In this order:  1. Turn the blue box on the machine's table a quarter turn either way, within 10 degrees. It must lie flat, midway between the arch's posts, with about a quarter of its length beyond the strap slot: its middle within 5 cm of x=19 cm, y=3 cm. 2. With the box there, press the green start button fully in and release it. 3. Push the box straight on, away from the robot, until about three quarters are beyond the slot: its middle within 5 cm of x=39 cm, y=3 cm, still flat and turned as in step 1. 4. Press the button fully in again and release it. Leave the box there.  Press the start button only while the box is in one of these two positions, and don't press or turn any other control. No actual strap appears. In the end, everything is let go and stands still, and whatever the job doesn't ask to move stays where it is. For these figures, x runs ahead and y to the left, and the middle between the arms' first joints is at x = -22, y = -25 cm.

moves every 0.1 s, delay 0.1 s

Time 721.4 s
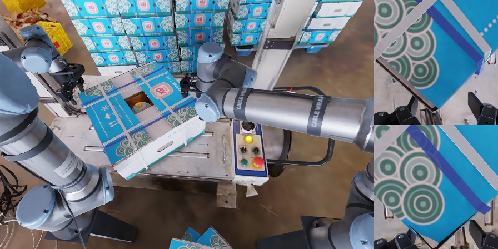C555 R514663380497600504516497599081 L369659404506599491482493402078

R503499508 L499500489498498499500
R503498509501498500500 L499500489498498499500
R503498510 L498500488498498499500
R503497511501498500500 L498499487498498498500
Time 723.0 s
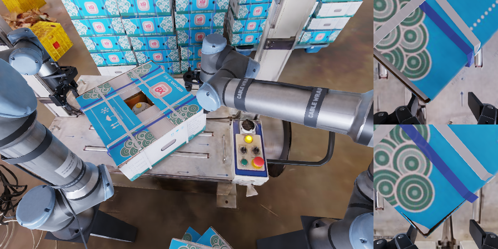C555 R517660387497600504509497600081 L366658395510599488489489401078

R502496512500498500500 L500499486498497498500
R502496512501498500500 L500500487498498498500
R502496512501497500500 L500500487498498498500
R502497512 L500500487498498498500
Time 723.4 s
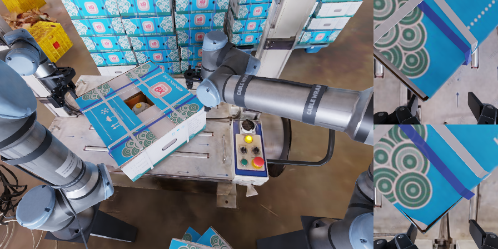C555 R518659389497600503507497600081 L365658393512598487491488401078

R502497512 L500500487498498498500
R502497512500498500500 L500500487497498499500
R501498510 L500500489498498499500
R501497510500498501500 L500500489498498499500
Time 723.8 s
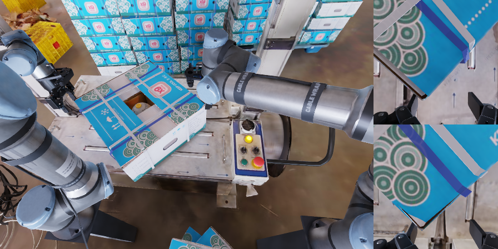C555 R519658391497600503505497600081 L365657390513598486493487401078

R501497509 L501500489
R500498508 L501500490
R500498508 L501500490498499499500
R500498508501499500500 L501500491
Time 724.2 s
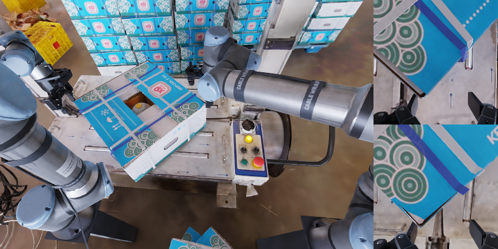C555 R520658393497600503503497600081 L364657389514598485494486401078

R500498508 L501500491498499498500
R500498508 L501500492
R500498508501499500500 L501501492
R500498507 L502501492499499499500
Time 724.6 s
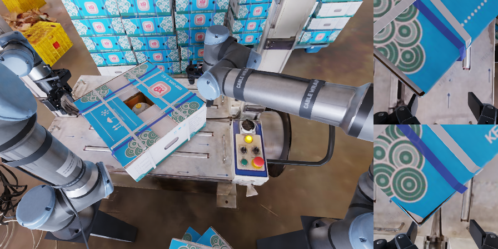C555 R520657394497600503503497600081 L364657387515598484495485401078

R500498507 L502501492
R500499507500499500500 L502501493499499499500
R500499506 L502500493
R501497504 L500499496
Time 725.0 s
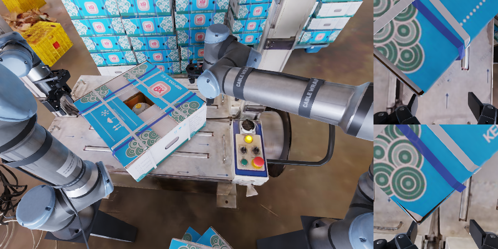C555 R520657395497600503502497600081 L364657386515598484495485401079

R503495501 L498497498
R503496500 L498497499
R502497499 L499497500
R502498499 L499498501
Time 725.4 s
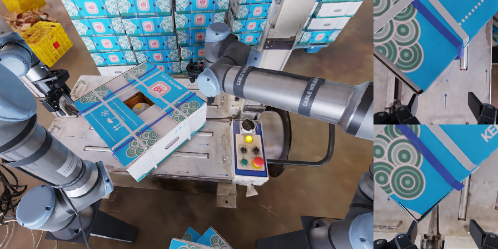C555 R521656396497600503501497600081 L363656385516597484496484401078

hold
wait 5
R497503497 L500500501
R494507493 L500501503
R492511489 L500501504
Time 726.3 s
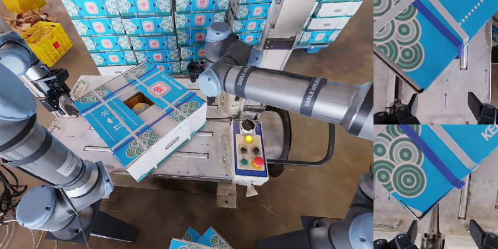C555 R521656395497600503501497600080 L363656386516597483496484401078

R490514486 L500502506
R492512488 L501501505
R492512489 L504503508
R492511490 L508505511
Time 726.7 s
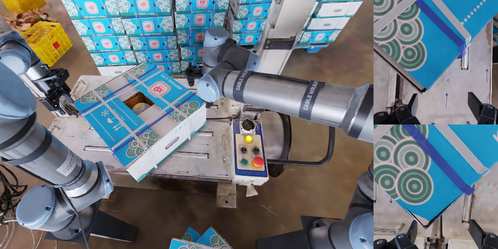C555 R519659393497600503501497600080 L363656387516597483496484401078

R492511490 L512507514
R491511490 L514509515
R491512490 L515509516
R493509494 L512507511
